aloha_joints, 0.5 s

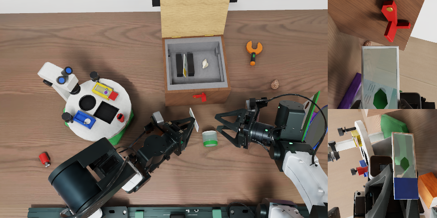R joints -5 72 24 0 -66 55, 257 -120 151, 37 88 -30, -28 -20 -94, 58. L joints -49 106 18 73 -2 -104, 272 -41 109, 68 -69 -24, 33 -1 95, 25. Camera 19 23 914, 35 2 -94, 0 -100 -2
[-0.855, 1.844, 0.319, 1.272, -0.037, -1.807, 0.27, -0.087, 1.255, 0.424, -0.001, -1.160, 0.962, 0.64]

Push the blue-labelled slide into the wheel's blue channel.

[-0.877, 1.865, 0.303, 1.390, -0.138, -1.943, 0.00, -0.077, 1.262, 0.399, -0.003, -1.220, 0.999, 0.64]
